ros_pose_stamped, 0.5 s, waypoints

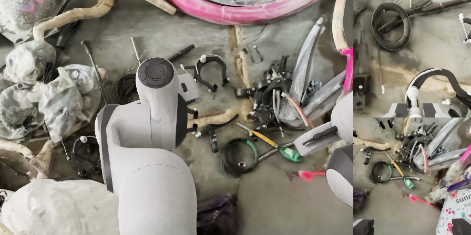R 326 -235 308, -2 -1 -100, 1 -100 1, 78. L 556 67 139, -1 0 -100, -7 -100 1, 14. Camera 284 145 1176, 23 -10 -97, -40 -92 0
right_pose: {position: {x: 0.3257, y: -0.2346, z: 0.3075}, orientation: {x: 1.000, y: 0.004, z: -0.012, w: 0.007}}
right_gripper: {position: 0.0780}
left_pose: {position: {x: 0.5563, y: 0.0666, z: 0.1388}, orientation: {x: 0.999, y: -0.033, z: -0.007, w: 0.002}}
left_gripper: {position: 0.0140}

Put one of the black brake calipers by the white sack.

left_pose: {position: {x: 0.4439, y: 0.0445, z: 0.1321}, orientation: {x: 0.983, y: -0.186, z: 0.000, w: 0.003}}
left_gripper: {position: 0.0000}
